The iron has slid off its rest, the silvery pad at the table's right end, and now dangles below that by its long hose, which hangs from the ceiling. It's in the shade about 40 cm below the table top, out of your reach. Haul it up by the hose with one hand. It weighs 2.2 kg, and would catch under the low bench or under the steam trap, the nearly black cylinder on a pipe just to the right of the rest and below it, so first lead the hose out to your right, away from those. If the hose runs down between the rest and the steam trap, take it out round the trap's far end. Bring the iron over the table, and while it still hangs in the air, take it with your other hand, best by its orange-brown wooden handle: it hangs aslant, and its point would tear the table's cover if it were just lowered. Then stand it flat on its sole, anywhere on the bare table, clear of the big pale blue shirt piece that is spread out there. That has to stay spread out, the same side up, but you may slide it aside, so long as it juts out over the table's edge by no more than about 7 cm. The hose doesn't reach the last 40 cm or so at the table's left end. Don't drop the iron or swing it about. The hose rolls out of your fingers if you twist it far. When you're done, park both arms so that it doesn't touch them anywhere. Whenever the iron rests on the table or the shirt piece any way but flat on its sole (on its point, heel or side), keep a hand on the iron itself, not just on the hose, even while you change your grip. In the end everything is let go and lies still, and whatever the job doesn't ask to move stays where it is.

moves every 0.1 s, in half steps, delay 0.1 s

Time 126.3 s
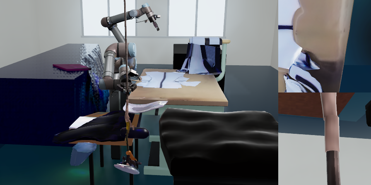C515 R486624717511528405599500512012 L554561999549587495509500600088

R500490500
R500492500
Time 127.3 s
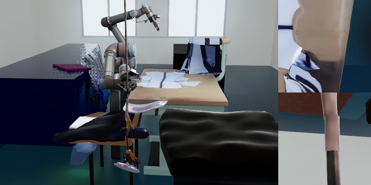C515 R486622717511527404599500512012 L554561999549587495509500600088

hold
hold
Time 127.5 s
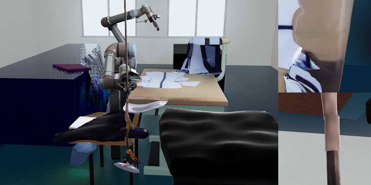C515 R486622717511527404599500512012 L554561999549587495509500600088

hold
hold
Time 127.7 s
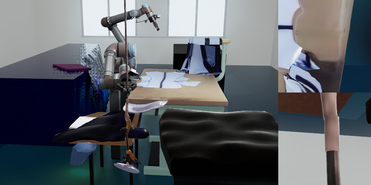C515 R486622717511527404599500512012 L554561999549587495509500600088

hold
hold
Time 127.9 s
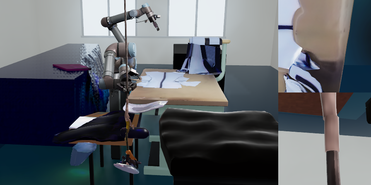C515 R486622717511527404599500512012 L554561999549587495509500600088

hold
hold
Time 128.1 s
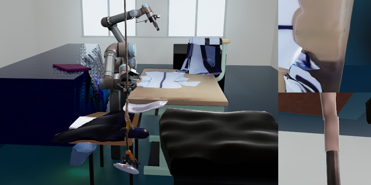C515 R486622717511527405599500512012 L554561999549587495509500600088

hold
hold
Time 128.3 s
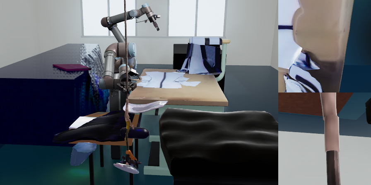C515 R486622717511528405599500512012 L554561999549587495509500600088

hold
hold
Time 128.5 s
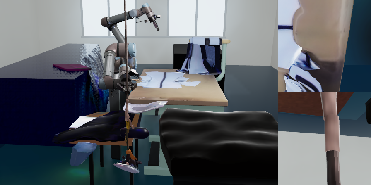C515 R486622717511528405599500512012 L554561999549587495509500600088

hold
hold
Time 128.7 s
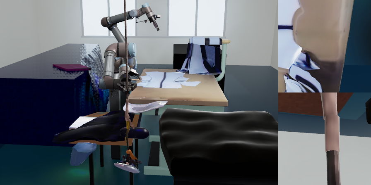C515 R486622717511528405599500512012 L554561999549587495509500600088

hold
hold
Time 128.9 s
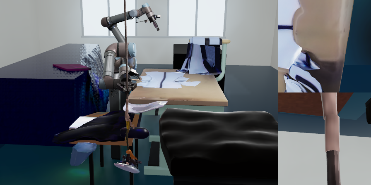C515 R486622717511528405599500512012 L554561999549587495509500600088

hold
hold
